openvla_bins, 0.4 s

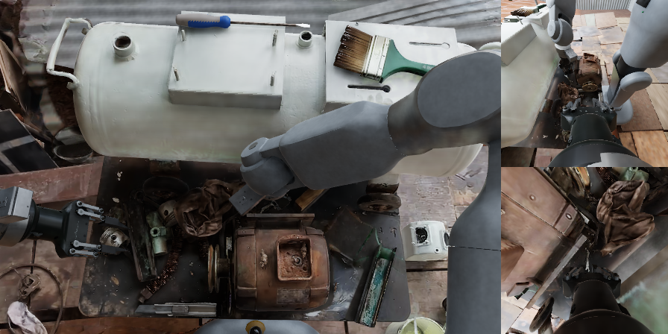R 53 75 993, 6 24 97, -63 -74 23, 18. L -230 130 744, 62 29 73, 1 93 -37, 38. Camera 1013, 0 -38 -92

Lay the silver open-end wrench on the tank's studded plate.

128 130 128 127 128 128 48 116 192 174 128 123 132 111
